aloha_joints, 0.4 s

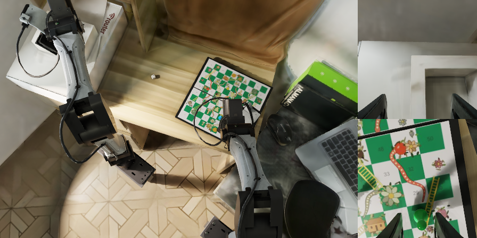R joints 41 105 68 -39 13 40, 311 -12 108, 33 -1 -95, -1 -100 1, 30. L joints 57 93 86 -49 -35 -42, 140 621 301, -23 70 -68, 94 33 2, 59. Camera 4 -3 1170, 20 16 -97, 62 -79 0
[0.990, 1.621, 1.504, -0.857, -0.612, -0.731, 0.60, 0.714, 1.831, 1.185, -0.677, 0.224, 0.689, 0.31]

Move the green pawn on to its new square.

[0.990, 1.597, 1.506, -0.851, -0.600, -0.732, 0.61, 0.714, 1.831, 1.185, -0.677, 0.224, 0.689, 0.27]
